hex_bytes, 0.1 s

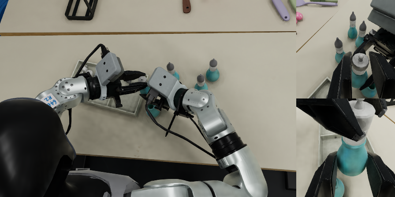R -121 653 297, -82 36 44, 48 0 88, 30. L -121 595 297, 86 42 30, 34 -1 -94, 19. Camera 742, -16 91 38, 98 18 0

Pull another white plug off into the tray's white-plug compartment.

80A802801800800800FFF82D7FA7EA800800800FFF
